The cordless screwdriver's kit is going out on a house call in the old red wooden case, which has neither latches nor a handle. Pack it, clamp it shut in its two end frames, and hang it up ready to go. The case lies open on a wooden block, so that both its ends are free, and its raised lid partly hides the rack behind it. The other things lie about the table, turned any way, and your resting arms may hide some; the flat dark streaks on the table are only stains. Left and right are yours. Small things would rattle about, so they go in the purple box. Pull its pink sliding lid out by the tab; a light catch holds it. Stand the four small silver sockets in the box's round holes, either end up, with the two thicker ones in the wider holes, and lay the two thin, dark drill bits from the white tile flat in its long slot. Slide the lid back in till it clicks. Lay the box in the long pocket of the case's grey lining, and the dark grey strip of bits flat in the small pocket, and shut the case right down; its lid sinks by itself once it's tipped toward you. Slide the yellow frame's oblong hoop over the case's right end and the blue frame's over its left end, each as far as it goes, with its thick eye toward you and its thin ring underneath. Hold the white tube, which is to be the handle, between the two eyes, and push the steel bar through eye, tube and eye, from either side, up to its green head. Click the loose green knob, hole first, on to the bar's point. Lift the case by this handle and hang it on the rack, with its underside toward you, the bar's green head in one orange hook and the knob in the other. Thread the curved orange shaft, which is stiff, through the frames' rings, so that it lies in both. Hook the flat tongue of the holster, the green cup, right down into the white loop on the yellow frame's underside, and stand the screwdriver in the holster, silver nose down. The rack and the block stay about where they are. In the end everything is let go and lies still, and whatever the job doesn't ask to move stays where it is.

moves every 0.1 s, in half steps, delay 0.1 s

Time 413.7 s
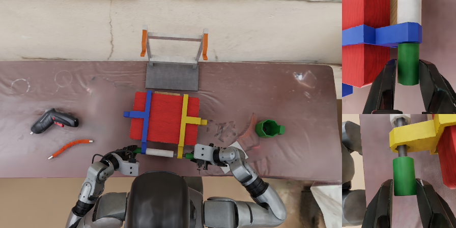C580 R521699242432573496514519597022e576655206 L468698247555574539489552415023e429665185

R478502499
R480504499
R478502497
R476502497 L504500498
R478502497 L506500498
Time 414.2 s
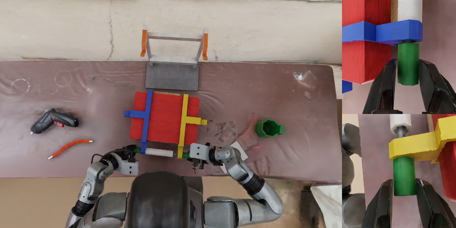C580 R519699242433575495515519597022e575657209 L467698248554574540490552415023e429665185

R476500499 L508500496
R500500500500500500490 L510500495
R500500500 L510498493
L510498493
R496502498 L510498495
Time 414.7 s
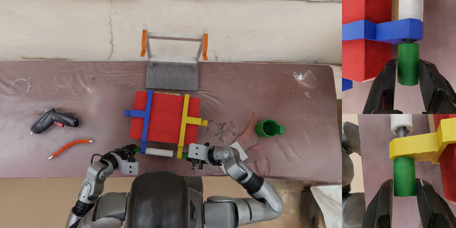C580 R518699242435576495514519597022e575657210 L467699248553574541490553416023e429665185

R496502498 L510498495
R498500498 L510498493
R502500500 L510498493
R504498500 L510498495
R506498500 L510498495
R506498500 L508498496
R508498502 L506498496
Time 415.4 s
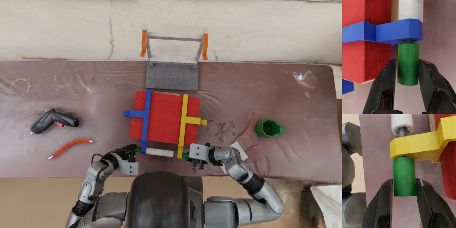C580 R519699242434575495514519597022e575657209 L468698248554574540490553416023e429665185

R508498502 L506498496
R508498504 L506500496
R506498502 L504500496
R504498504 L504500496
R504500504
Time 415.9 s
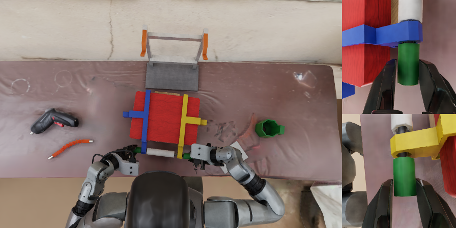C580 R520699242434575495514520597022e576656208 L468698248555573540490553416023e429665185

R502500504
R502500504
R502500504
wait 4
L498500500
R502498502 L496500500
R504498502 L494500500
R504500502 L492500500
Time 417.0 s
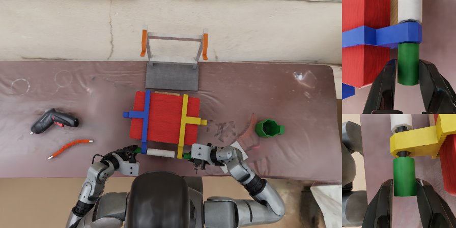C580 R520699242434575495514520597022e576656208 L469698247556573539490553416023e429665185

R504500502 L490502503
R506500502 L490502503
R506502502 L490502503
R500500500 L500500500500500500490
hold
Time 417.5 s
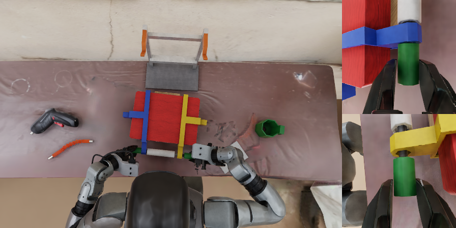C580 R520699242433574495514519597022e576655208 L469698247557573539489553416023e429665185

hold
hold
hold
R496500498
R492500498 L498500504
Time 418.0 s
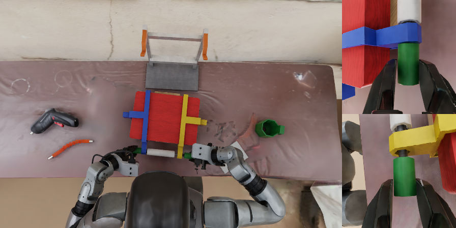C580 R521699242434575495515519597022e576656208 L469698247557573539489553416023e429665185

R488500499
R486500499
R486500499 L502500502
R484500497 L506500502
R484498497 L510500501
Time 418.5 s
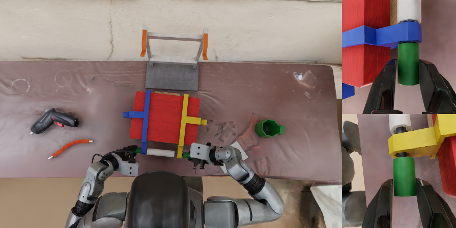C580 R520699242435576495516519597022e576656209 L468698247556573539489553416023e429665185

R482498497500498506490 L512498499
R480498497500498506490 L514498499
R478496497500498508490 L518496497e514516497
R476496497502498506490e499502510 L522496495e516518499
R500500500500500500490 L500500500500500500490
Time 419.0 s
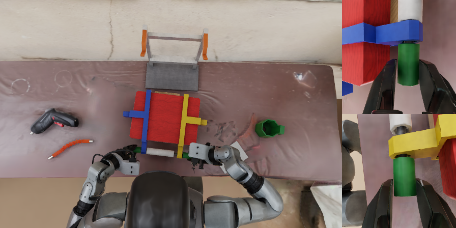C580 R519699242436577494516520597022e575657210 L468699248553575540490553416023e430666185

L500500500500500500490
hold
hold
hold
Re496510498
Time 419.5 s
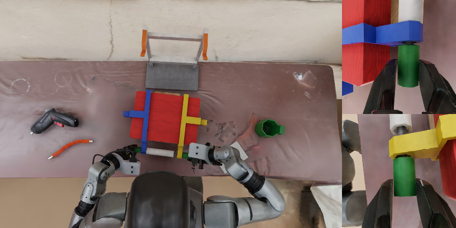C580 R519699242436577494516520597022e576656211 L468699248553574541491553416022e431667185

Re496510498
hold
hold
hold
R498500498500498500520 L502498500500500500520
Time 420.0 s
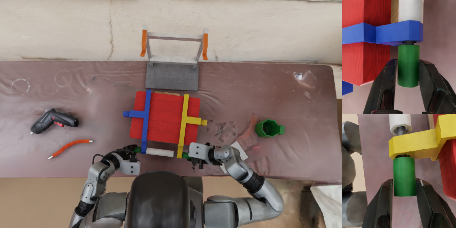C580 R519699242436576494516521596022e576657211 L468699248553575541491553416022e431667185

R498500498500498500520 L502498500500500500520
R498500498500500500516 L500498502502500500516
L494500506
L494500506
R504502498 L492502506
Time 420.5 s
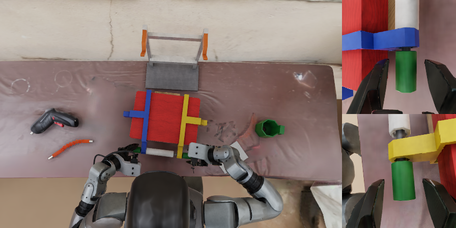C580 R518699243435576495516520597040e575657211 L470698247554574539488552416040e431667185

R504502498 L492502506
R502502498 L494502504
R502502498 L494500504
R524490501494500496500 L488484495500500492500
R544480504492502494500 L479466485497504482500
R559476509492510494500 L485448485494508472500
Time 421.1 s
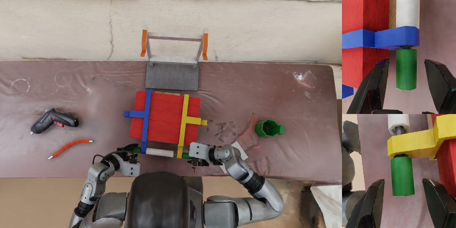C580 R521698243437577494517520596040e576656210 L469697246557573538490552415040e431666184

R559476515496518496500 L494438494494512466500
R555488521502530496500 L506436506490512463500
R549498523508538498500 L513438511486512461500
R548502527512544495500 L517442513480512463500
R548504527514544495500 L519446513476512465500
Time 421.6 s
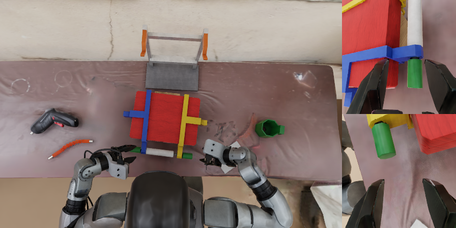C580 R533697245439579505536521591040e577651202 L470685245577558525492548413040e426663188

R550504527512544493500 L521448515472510468500
R549504523512544493500 L523450515468510466500
R551504523512544491500 L527454519464508468500
R549504521512544493500 L529456522464508472500e478478565
R549504521512544493500 L543460524461506476500e480474575
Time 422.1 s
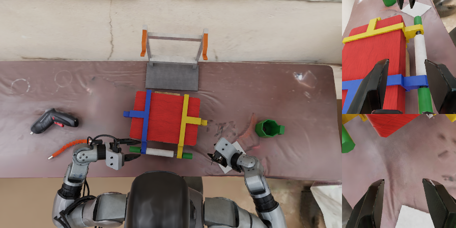C580 R543698249449580532565512575040e574653192 L476673248591541506491533406040e421662201

R551504517510544491500e486508473 L556462527459504478500
R547502513508540492500e489504477 L569474516461498490500
R539502510508536494500 L574488504464496502500
R531502508508530498500 L572500492470496510500
R537504508508532496511 L565516478475494523500
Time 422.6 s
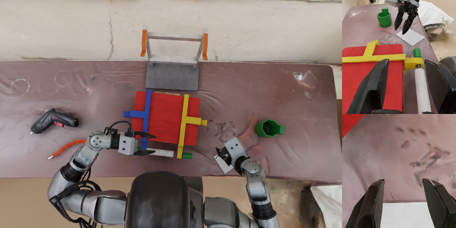C580 R553699253466578552585503552040e571656187 L491665251595531493489511401040e419658218

R543504510508538496511 L560532467480494535500
R547504511510542493516 L540548460483496545500
R547502509510544493511 L518560463485496549500
R547502509510542493517 L495568476487498551500
R546504507510542493512 L483566487491500549500
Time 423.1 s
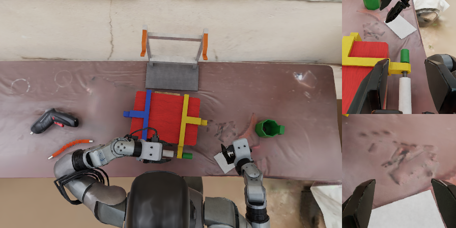C580 R562699256487574566597496524062e565662184 L502671243585552489489498401040e424655234

R546504507510542493516 L470566500495500548500
R546504507510542493511 L460566508497500548500
R546504507510542493506e476524503 L453562519499502546500
R548506507510544493500e476524505 L449556527500502544500
R548508507512544495500 L454546531504500538500
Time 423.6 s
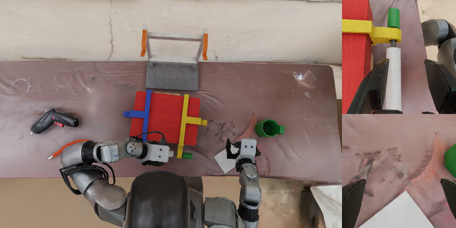C580 R572700259514568572599490490080e558670185 L496684240562576481485488402040e429653242

R543508512512542497500 L460538530506498532500
R543510510512542497500 L475520525505498520500e500472508
R547508509510542495500 L487508525507496510500e496470506
R547510509510542495500 L497498520506496504500
R549506511510542493500 L501498512
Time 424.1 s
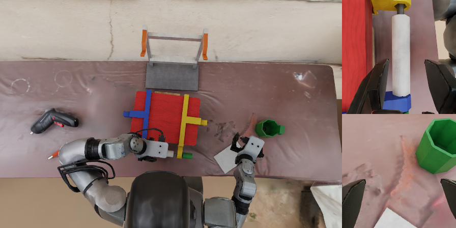C580 R582701261539560570590492457080e551677190 L490691243547586481486486402040e430649244

R551508511510544493500 L501494516506496500500
R549506511510542495500 L499494518506496500500
R532506506504528496500 L499494518506496500500
R528502506504524496500 L501494518506496500500e498482502
R525502509504522496500 L501496518506496500500e498480502
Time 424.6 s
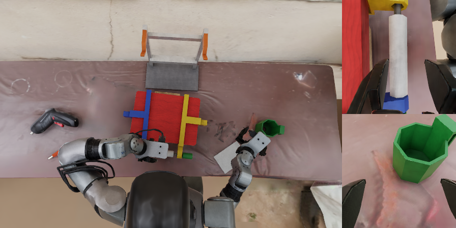C580 R591703264559555559573494432080e546682198 L490691242547586480485485402040e430649244

R523502511506522498500 L501494518506496500500
R518500507504516498500 L501496516506496500500
R514500507504512498500 L499494520506496500500
R512498507504512498500 L499494520508496500500
R513498509504512498500 L499494520508496502500
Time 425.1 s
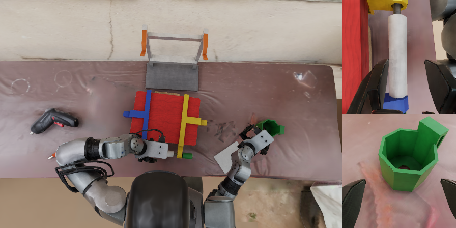C580 R595704265568552551562496422081e544683203 L490691242547586479485484402040e429647244

R511498509504510496500 L501494522508496502500
R511498509504510496500 L499494520508496502500
R507498510502506498500 L499494518506496500500
R501496510 L499494520506496500500
R498496508 L501494520506496500500
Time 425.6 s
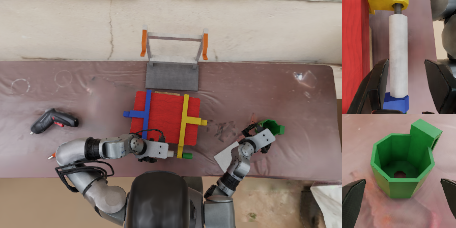C580 R598704266573551546555497417081e543683207 L490691242547586480485485402040e429647244

R496494508 L501494520508496500500
R494494508 L499496520508496502500
R494494508 L499496520508496502500
R495494510 L499496520506494502500
R495494510 L499494520506496500500
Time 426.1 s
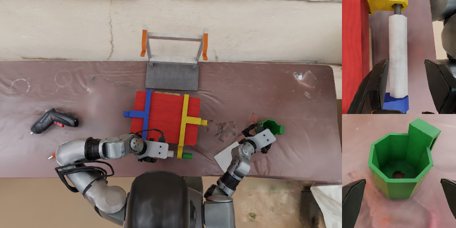C580 R599704266573551545554497416081e543683207 L490691242547586480485485402040e429647244

R495494510 L499494518506496500500
R494494508 L501494520508496500500
R495494510 L501496520508496500500
R494494508 L501496520508496500500
R494494508 L499494520506496500500
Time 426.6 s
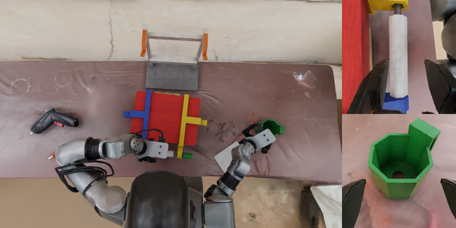C580 R599704266573551545554497416081e543683207 L490691242547586480485485402040e429647244

R494494508 L499494520508496502500
R494494508 L499494520508496502500
R494494508 L499496520508496502500
R494494508 L499494520506496500500
R494494508 L501494520506496500500
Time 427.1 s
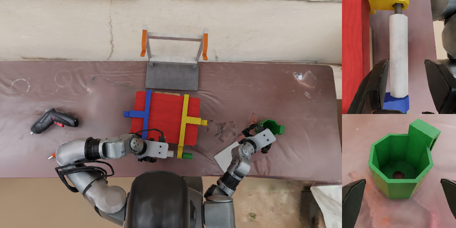C580 R599704266573551545554497416081e543683207 L490691242547586480485485402040e429647244

R494494508 L501494520508496500500
R494494508 L501494520508496500500
R494494508 L499494520508496500500
R494496508 L499494520506496500500
R494496508 L501494520506496500500
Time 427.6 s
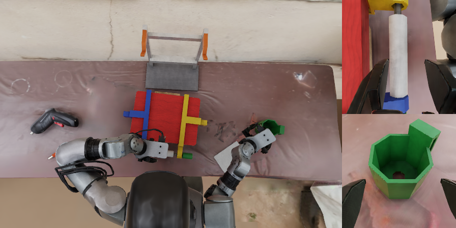C580 R599704266573551546555497416081e543683207 L490691242547586479485485402040e429647244

R496496506 L501496520508496502500
R496496506 L501496518508496502500
R496496506 L499496520508496502500
R496496506 L499494518506496500500
R496496506 L499494520506496500500
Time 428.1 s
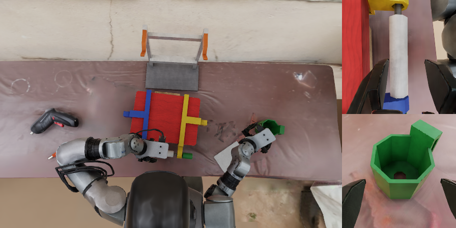C580 R598704266573551546555497417081e543683207 L490691242547586480485485402040e429647244

R496496504 L499494520506496500500
R496496504 L499494520508496500500
R498498504 L499494520508494502500
L501494520508494502500
L499494518506496502500
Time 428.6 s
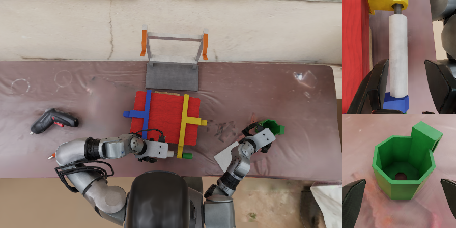C580 R598704266573551546555497417081e544683207 L490691242547586480486485402040e429647244

L499494520508496500500
L499494522508496500500
L501494522508496500500
L501494520508496500500
L501494520508496500500
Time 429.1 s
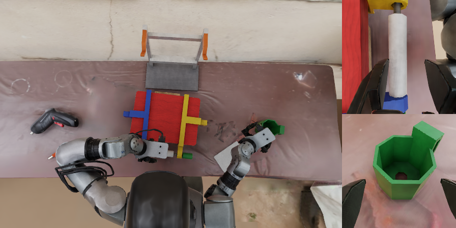C580 R598704267573551546556496417081e544683207 L489691242547586480486484402040e429647244

L501494520508496500500
L501494520508496500500
L501494520508496500500
L501494520508496500500
L501494520508496500500
L501494520506496500500
L499494518506496500500
L499496516
R513508509 L507508518508498500500
R523514517502500500500 L515520515508498500500
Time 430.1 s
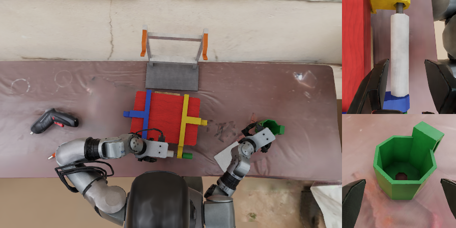C580 R598704267573550547556496417081e544683207 L490691243547586481486486402040e429647244

R525516513 L513522515508498502500
R523514509 L511520513506496502500
R522512507 L507518514506496502500
R520510507 L507518510504496502500
R516508503 L503512512506496502500
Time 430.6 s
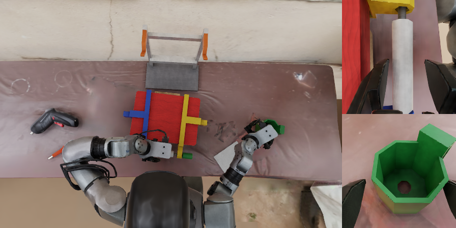C580 R602706270572550548556497417081e546683210 L493695243548586482486487402040e432651246

R512506501 L503510512506498502500
R512504503 L503510512
R514504505 L505510510
R514506505 L505510510
R516506503 L505510512
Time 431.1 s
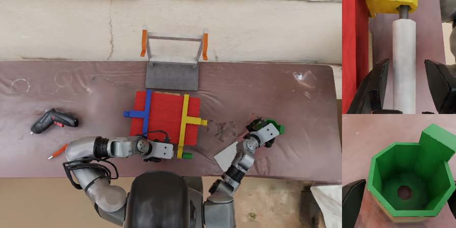C580 R605708272572550547556497417081e548682212 L494698242547586482486487402040e433653246

R512504501 L505506512
R508502500 L503502512
R504498498 L499500512
R504496500 L499500512
R504496500 L499498512
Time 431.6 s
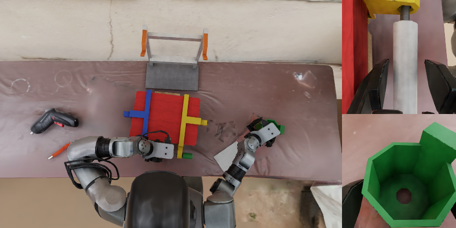C580 R606709272572551547556497417081e548682212 L494699242547586483486488402040e433654246

R504496498 L501498512
R504496498 L501498512
R504498498 L501498512
R504498498 L499498512
R504498498 L499498510
R504498498 L499498510
R504498498 L501498510
R502498498 L501498510
L501498510
L499498510
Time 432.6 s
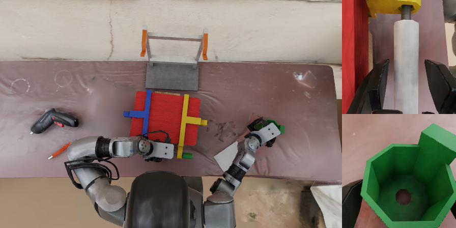C580 R606709272573550547556497417081e548682212 L494699243547587483487488402040e433654246

L499498510
L499498510
L499498510
L499498510
L501498510
L501498510
L500498508
L500498508
L500498508
L500498506
R500500500500500500460 L500498508502498500460
R500500500500500500460 L500498506502498500460
R500500500500500500460 L500498506502498500474
R500500500500500500460 L500496506502500500477
R500500500500500500460 L500498506502500500477
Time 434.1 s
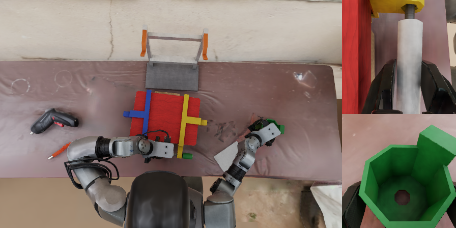C580 R606709272573550547556497417071e548682212 L494699243547587484487489401024e433654246

L500498506502500500477
L500498506
L500498506
L500498506
L500498506
L500498506
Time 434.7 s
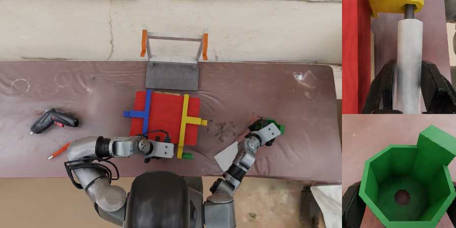C580 R606709272573550547556497417071e548682212 L494699243547587484487488402024e433654246

L500498504
hold
hold
L500486504494498500490
L500472506488498503490
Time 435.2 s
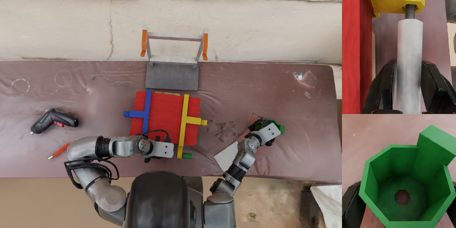C580 R606709272573550547556497417071e548682212 L494699244547587484487488401024e434653246

L500460506482500503490
L504456506482500501490
L506454506482500499490
L506454506482500499490
L506450508482500499490
